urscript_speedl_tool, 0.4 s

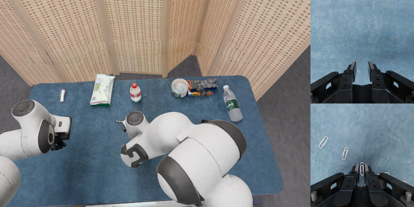R -72 1050 336, 0 100 0, 82 0 57, 9. L -410 898 302, 0 100 0, 9 0 -100, 24. Camera 1084, 1 87 49, 100 -1 0

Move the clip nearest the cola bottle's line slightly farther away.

speedl(in_tool([-0.001, -0.001, 0.014, 0.00, 0.00, 0.00]), a=5) # right
rq_move(229) # right
speedl(in_tool([0.000, 0.000, 0.000, 0.00, 0.00, 0.00]), a=5) # left
rq_move(184) # left
